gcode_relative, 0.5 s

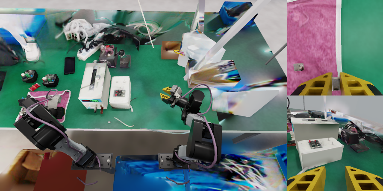R 321 -147 191, 53 85 -5, 84 -51 20, 24. L 278 456 37, 52 -4 -85, -3 -100 3, 9. Camera -110 -26 895, 51 -2 -86, 0 -100 2

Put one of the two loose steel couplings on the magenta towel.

T1 G91 G1 X0.0 Y0.0 Z0.0 A0.0 B0.0 C0.0 S23.8
T2 G91 G1 X25.1 Y34.0 Z-7.6 A0.1 B0.0 C1.6 S0.0
